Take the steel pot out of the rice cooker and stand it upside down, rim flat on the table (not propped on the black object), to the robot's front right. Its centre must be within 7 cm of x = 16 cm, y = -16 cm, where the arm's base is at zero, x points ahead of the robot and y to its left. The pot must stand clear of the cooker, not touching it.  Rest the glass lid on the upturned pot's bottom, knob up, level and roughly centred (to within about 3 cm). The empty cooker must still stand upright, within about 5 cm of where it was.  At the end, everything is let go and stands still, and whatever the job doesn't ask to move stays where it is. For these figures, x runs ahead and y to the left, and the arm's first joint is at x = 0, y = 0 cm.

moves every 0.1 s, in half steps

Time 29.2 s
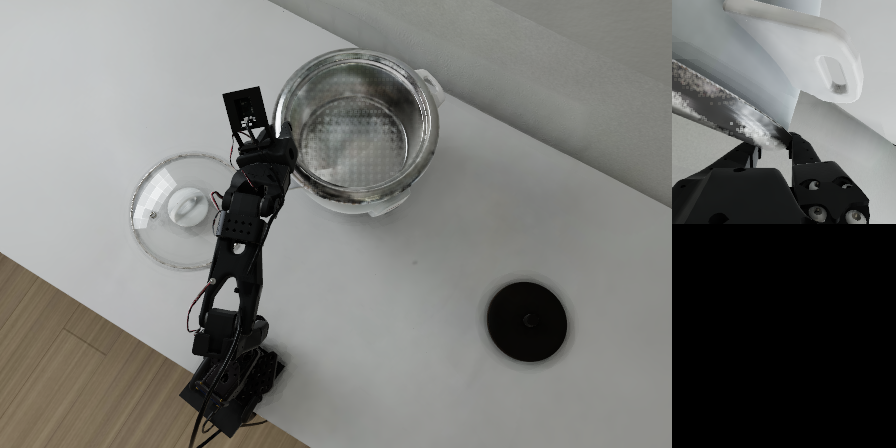C576 R481681328515554583593464506014

R502464500503498495490
R506456501508496490490
R507458496511490477490
R508458492519484467490
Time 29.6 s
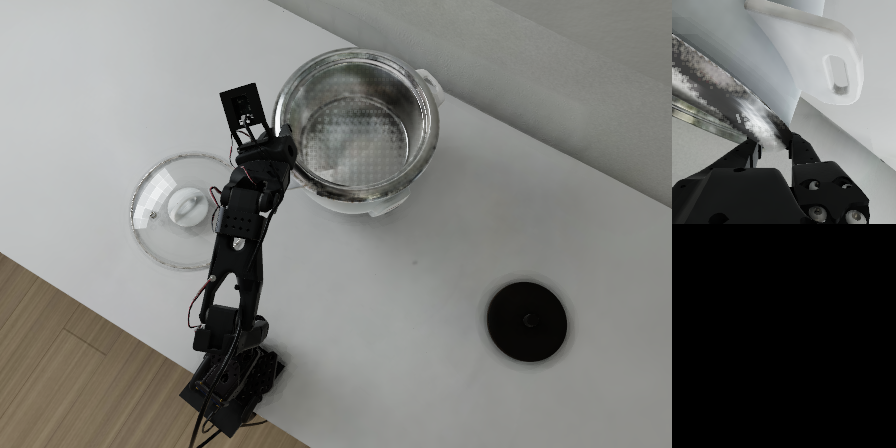C576 R481681326515559579591461512014

R508460488522482462490
R508458488524482462490
R510450491526486463490
R513442493526488461490
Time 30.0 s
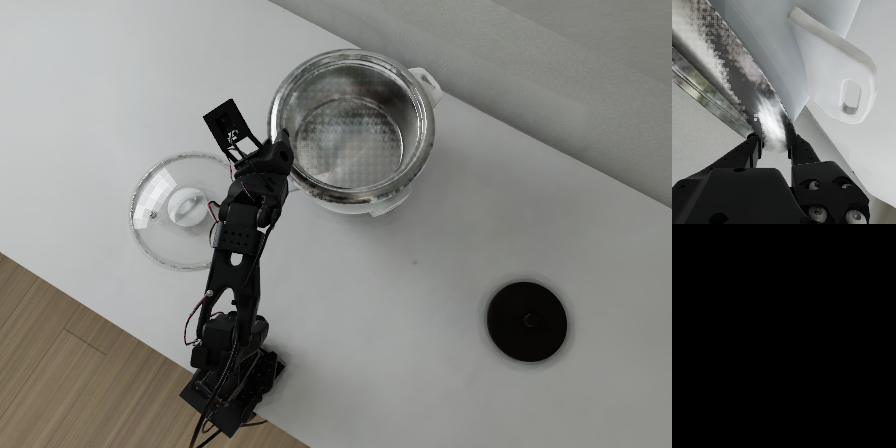C576 R481680323515554583574438526013

R513426493528492469490
R513408495529496475490
R507392496529494475490
R508378498533494472490
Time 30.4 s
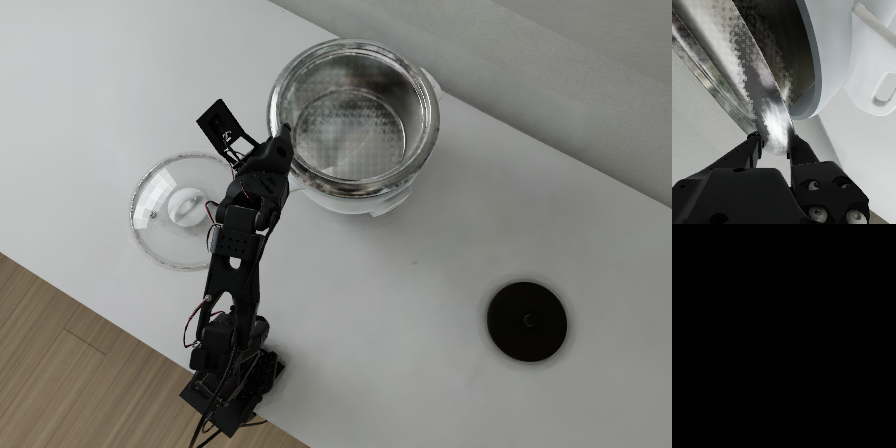C576 R483671322519548586563427527011

R505372497533494474490
R503378493528496479492
R503414493525498484492
R502436491526500490493
